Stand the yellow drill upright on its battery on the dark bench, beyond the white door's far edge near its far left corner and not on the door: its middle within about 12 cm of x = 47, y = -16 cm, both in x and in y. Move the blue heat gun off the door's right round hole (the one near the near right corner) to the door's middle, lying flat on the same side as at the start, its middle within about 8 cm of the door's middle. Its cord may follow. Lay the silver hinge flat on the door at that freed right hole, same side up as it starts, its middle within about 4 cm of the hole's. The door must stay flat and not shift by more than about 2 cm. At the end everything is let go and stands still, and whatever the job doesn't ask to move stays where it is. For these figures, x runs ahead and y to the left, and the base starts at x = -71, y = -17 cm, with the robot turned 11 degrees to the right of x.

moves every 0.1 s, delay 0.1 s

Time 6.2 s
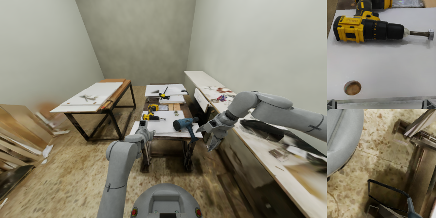C535 R563626344476596513465479591119e632557264 L472639373502564576600498499085e451607237 E500536

B521504500
B521503501
B521503501
B522503501
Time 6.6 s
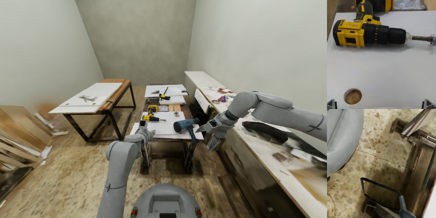C536 R562629337477596513466479592119e630560256 L472641367503564576600498497085e448610232 E500536

B522504500
B522504500
B522504500
B521504501
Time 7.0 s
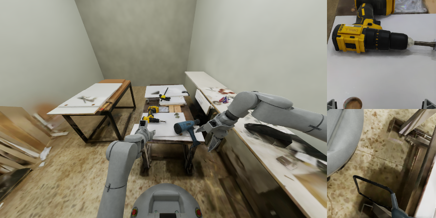C536 R562628340477596514466479592119e630559260 L472640371503564576600498497085e448609235 E500536

B521504501
B521503500
B521503500
B522503501
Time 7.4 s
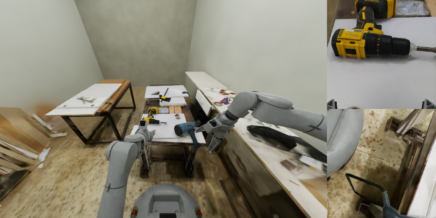C536 R562627339477596513466479592119e630558259 L472639370503564576600498497085e448607234 E500536

B522504501
B522504500
B522504500
B521504501
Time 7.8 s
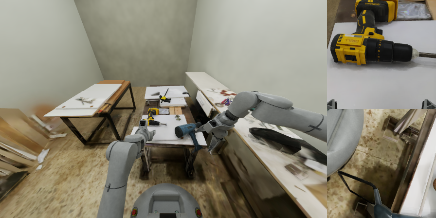C536 R563629339477596514467479592119e630559259 L472641371504564576600498497085e448609235 E500536

B521503501
B521503501
B521503500
B522504500
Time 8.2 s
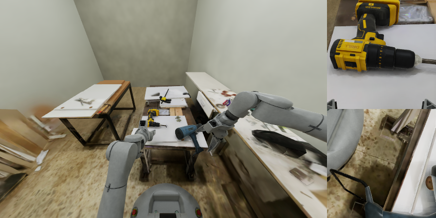C536 R561630338477596513466479592119e629561258 L470642369503564576600498498085e447610233 E500536

B522504501
B522504500
B522504501
B522504501
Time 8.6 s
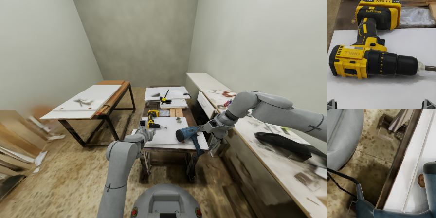C536 R563629345477596514466479592119e631559265 L473641376503564576600498497085e449609241 E500536

B521503501
B521503500
B521503500
B521504500
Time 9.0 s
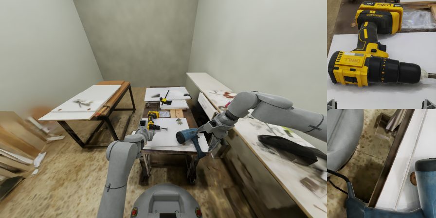C536 R562628338477596513466479592119e630559258 L471640369503564576600498497085e448609234 E500536

B522504501
B522504501
B522504500
B522504501
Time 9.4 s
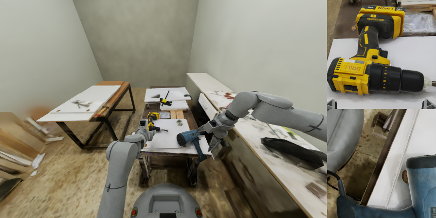C537 R564626341477596514466479592119e632557261 L474638373504564576600498497085e450607237 E500536

B521503501
B521503500
B521503500
B521504501
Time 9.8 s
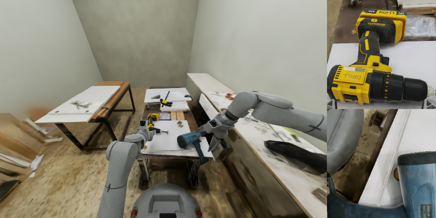C535 R562625340477596514467479592119e629555259 L472637372504564576600498496085e447605236 E500536

B522504501
B522504500
B522504500
B522503501
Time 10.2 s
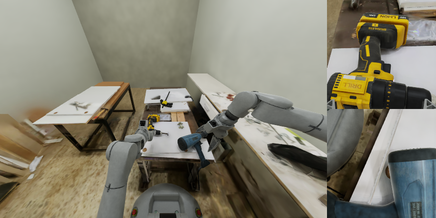C536 R562626339477596513466479591119e630557259 L471638370503564576600498498085e448607234 E500536

B522503501
B521503500
B521504500
B521504501
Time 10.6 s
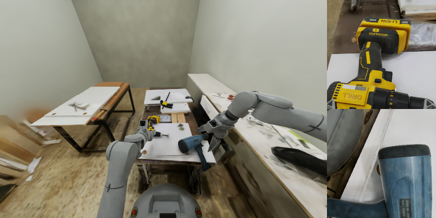C536 R567625341476596513465479591119e635556261 L477637372503564576600498498085e454605236 E500536

B521504501
B522504500
B517503500
B512503500
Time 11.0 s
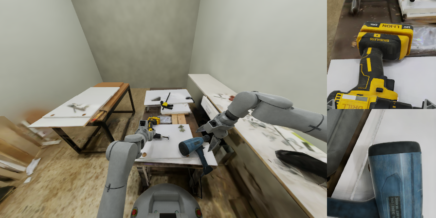C536 R561625338477596514467479592119e628556257 L470637369504564576600498497085e446606233 E500536

B507502500
hold
hold
hold
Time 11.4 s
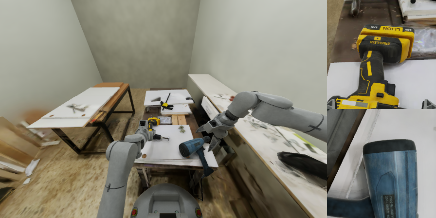C536 R561628339477596514466479592119e628559258 L470640370504564576600498497085e446609236 E500536

hold
L499503506499499500500
L499506511498499500500
L497508513497499501500
L497508513497499501500
L496507514497498500500
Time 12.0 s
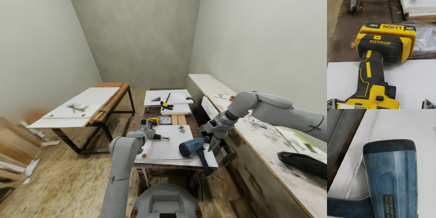C536 R561628339477596514466479592119e628559258 L470643374503567575600498497085e447609240 E500536

L496507514497498500500
L497505509
L497505509497499500500
L496507512
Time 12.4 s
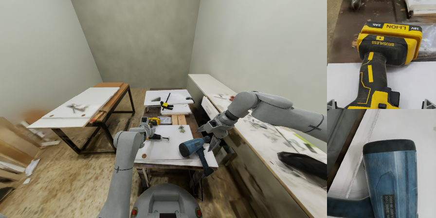C536 R561628339477596514466479592119e628559258 L469646379501569573600498500085e448609247 E500536

L499503509496500500500e454494529
L498502508495500500500e446492534
L491504510494500502500e450490538
L487505513493499502500e462488540
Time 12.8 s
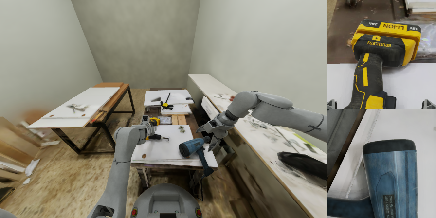C536 R561628339477596514466479592119e628559258 L471647382503572570600496499085e442608254 E500536

L486504516494498502500e475488537
L488501515496498502500e487491527
L493501512
L496503510498500500500
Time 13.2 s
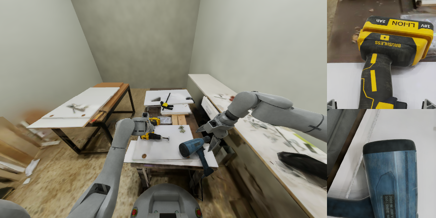C536 R561628339477596514466479592119e628559258 L468649386501576565600499501085e434604264 E500536

L498505508
L499504508
L500504506499500500500
L500503506
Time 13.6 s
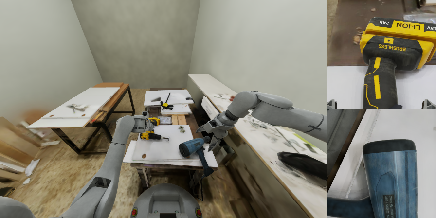C536 R561628339477596514466479592119e628559258 L467651389501577564600499500085e433603268 E500536

L499503505498500500500
L499503505
L500502505
L500502504
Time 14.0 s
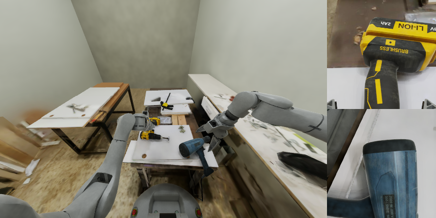C536 R561628339477596514466479592119e628559258 L467652391501578562600499500085e433602270 E500536

L500502503
L500502503499499500500
L500502503
L499502503
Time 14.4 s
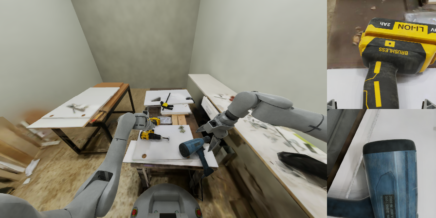C536 R561628339477596514466479592119e628559258 L467652392501579562600498501085e433602271 E500536

L497502503
L498502503
L500502503499500500500
L500502503
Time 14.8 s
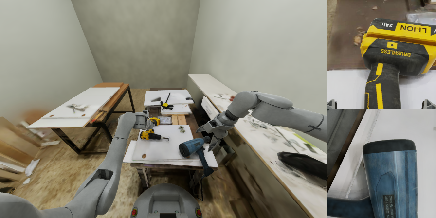C536 R561628339477596514466479592119e628559258 L466653393500579561600499501085e433601273 E500536

L500502503
L499502502
L499502503
L500502503499500500500
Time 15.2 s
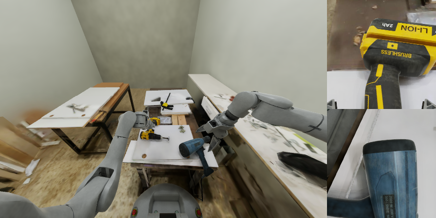C536 R561628339477596514466479592119e628559258 L466653394500579561600499501085e433601274 E500536

L500501502
hold
hold
hold
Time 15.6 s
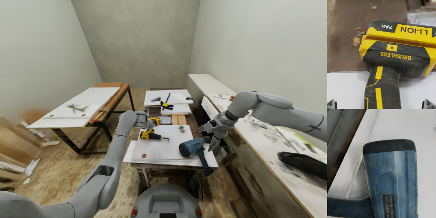C536 R561628339477596514466479592119e628559258 L466653395501580560600499501085e433600275 E500536

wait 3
L500505503
L500510507
L501512510499499500500
L500511510
L502510511
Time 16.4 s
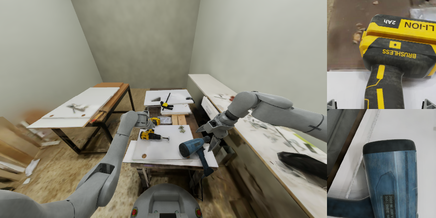C536 R561628339477596514466479592119e628559258 L466658397500581559600499502085e432599277 E500536

L500510511
L499507508
L499507507
L501508508
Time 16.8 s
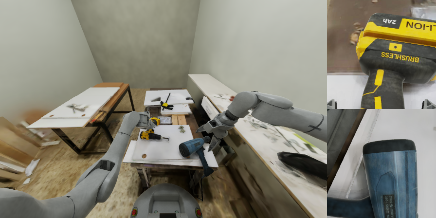C536 R561628339477596514466479592119e628559258 L466662400500581559600499502085e431597280 E500536

L500507507
L500504505e493494507
L500502503500500500460e494495505
L497500502500499500460
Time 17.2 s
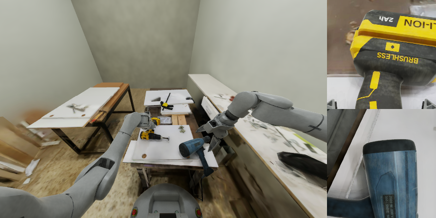C536 R561628339477596514466479592119e628559258 L466664402500581559600499502077e430596281 E500536

L502500501500500499460
L503500500500500499460
L503500500500500500460
L503496500
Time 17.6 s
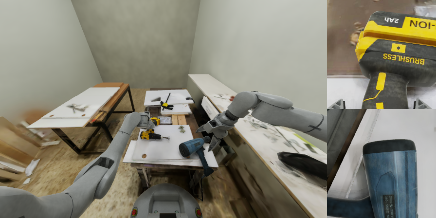C536 R561628339477596514466479592119e628559258 L466664402499581559600499503069e429595282 E500536

L503493500
L502486502501501499490
L502479506503501499490
L502472511505500499490
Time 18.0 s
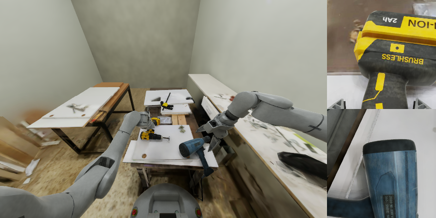C536 R561629339477596513466479592119e628559258 L466662401500581558600500501068e430596281 E500536

L502470512506499499490
L503472512507500499490
L503476511507500499490
L502485507505500499490
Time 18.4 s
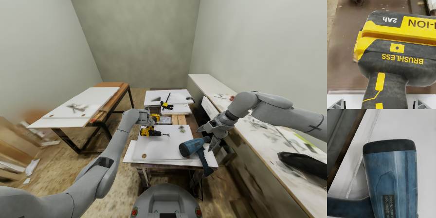C536 R561629339477596513466479592119e628559258 L466653404499577563600499502068e430596281 E500536

L502491505
L502494504
L502493504
L502493504
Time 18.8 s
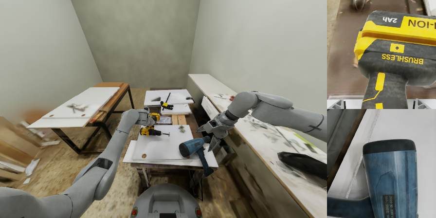C536 R561629339477596513466479592119e628559258 L466653405500577564600499501068e429596280 E500536

L502493504
L502493504
L502493504
L501495504
L501497502
L501498501
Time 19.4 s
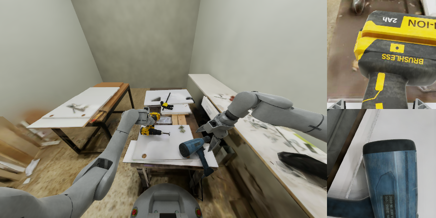C536 R561629339477596513466479592119e628559258 L466652405500576565600499502068e428595281 E500536

L501490504502506505490
L501482507503513510490
L498477510504516512490
L492477511504515512490
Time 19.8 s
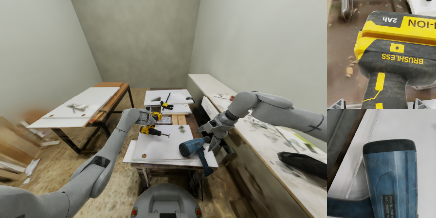C536 R561629339477596513466479592119e628559258 L469648406503574567599508486068e423591284 E500536

L492478511504514513490
L492478511505514513490e466464518
L493477512505514513490e466460517
L489476515506514513490
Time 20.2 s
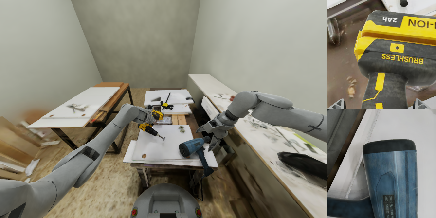C536 R561629339477596513466479592119e628559258 L470643407506573568590525465068e413580290 E500536

L488474517507513513490
L491475516507513513490
L492476516506513513490
L493475516507513513490e485460514
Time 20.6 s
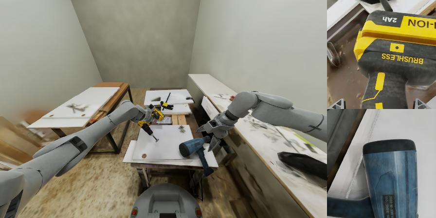C536 R561629339477596513466479592119e628559258 L469639410509570571575542449068e405567295 E500536

L492475517507513514490e488461512
L491473519508513514490
L491472521509512514490
L495476518507512513490
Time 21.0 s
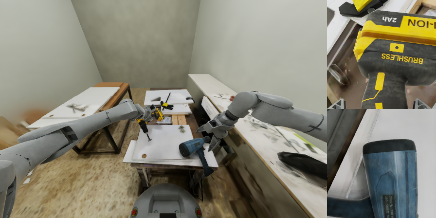C536 R561629339477596513466479592119e628559258 L469635413510567573553558439068e402555299 E500536

L495477517507512513490
L495476519508512514490
L495478518508512514490
L496479518508513514490
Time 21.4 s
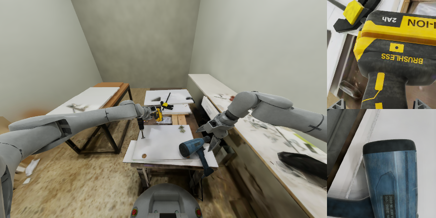C536 R561629339477596513466479592119e628559258 L469633415512565575528570434068e401547302 E500536

L496479518508512514490
L496480518508512514490
L495482518508512515490
L495483518507511515490
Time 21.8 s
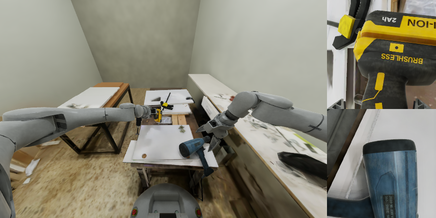C536 R561629339477596513466479592119e628559258 L469632418514563576500577436068e402541304 E500536

L495484519507511515490
L497483519508511515490
L496485518508511515490
L497486518508511515490
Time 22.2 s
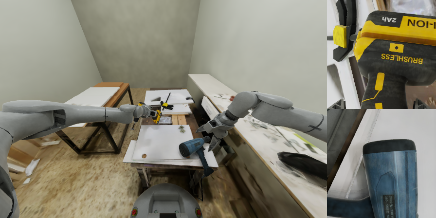C536 R561629339477596513466479592119e628559258 L469632421515561578473578443068e404536307 E500536

L496488518508511515490
L497488518508511515490
L497489517507511515490
L497489518507511515490
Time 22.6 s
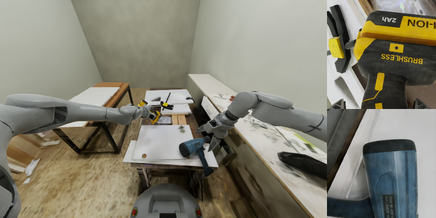C536 R561629339477596513466479592119e628559258 L469633423516560579448573455068e406533309 E500536

L497489518508510515490
L496490518508510515490
L498492517507511515490
L497492518507510516490
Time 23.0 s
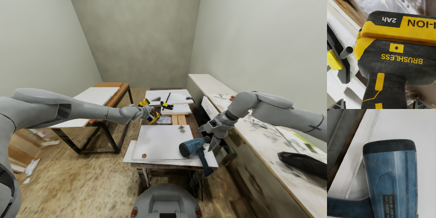C536 R561629339477596513466479592119e628559258 L469635426517559579427561470068e410531311 E500536

L497488516506505509490
L498488515506505508490e504499502
L498490515506507510490
L496494512505506509490
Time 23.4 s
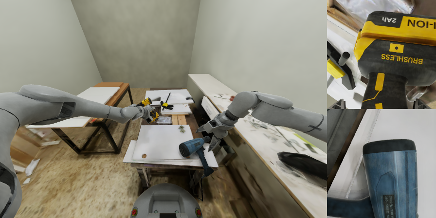C536 R561629338477596513466479592119e628559258 L470636429517557580416551482068e413530313 E500536

L496494512505505509490
L497489515506505509490
L497490514505505508490
L498490513505504507490
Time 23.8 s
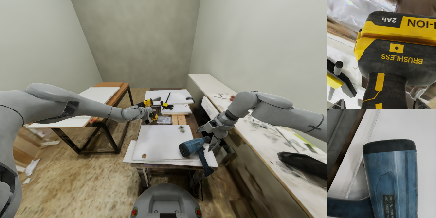C536 R561629338477596513466479592119e628559258 L470639429517558580409540490068e416530315 E500536

L498489514505504506490
L498488513505504506490
L497488513505503505490
L499488513505503504490
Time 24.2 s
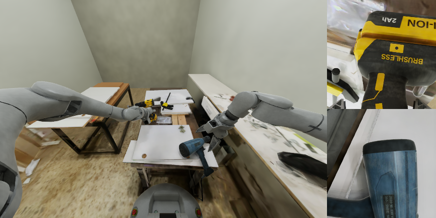C536 R561629338477596513466479592119e628559258 L470640430517557580405532497068e418530316 E500536

L498488513505502504490
L498488512504502504490
L498487512504502503490
L497488512504502503490
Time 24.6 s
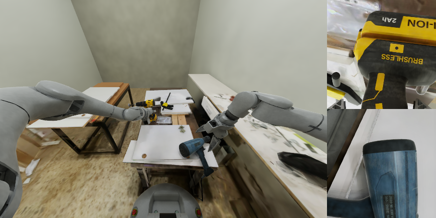C536 R561629338477596513466479592119e628559258 L470641431517557580404526501068e420530316 E500536

L498488512504502503490
L499488512505502504490
L499487512505502504490
L498488512504502503490
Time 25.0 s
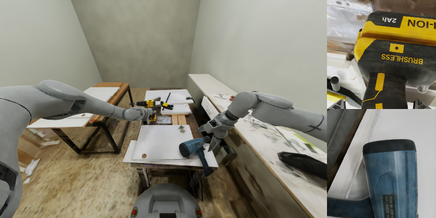C536 R561629338477596513466479592119e628559258 L470642431517557580402521506068e421530317 E500536

L497487513504502503490
L498488513505502504490
L500487512505502503490
L499487511504501501490
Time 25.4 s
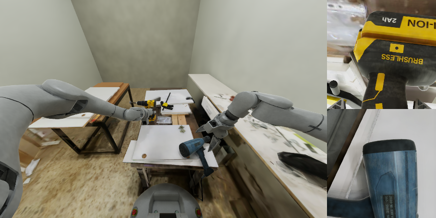C536 R561629338477596513466479592119e628559258 L470642432517557581402515510068e423530318 E500536

L497486511503500500490
L498486511503500500490
L498486511504499500490
L498486510504499499490
